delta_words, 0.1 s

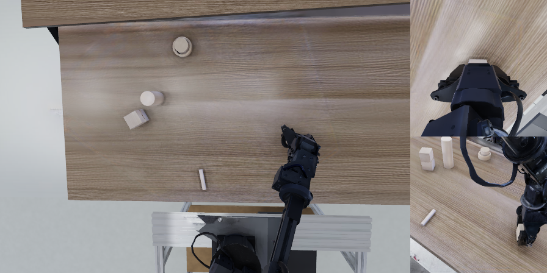R 124 748 -99, 7 100 5, 52 0 -85, 42. Camera 771, -9 99 -11, 100 9 0

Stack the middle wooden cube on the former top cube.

R up 3 away 2 tipaway 0 open 2
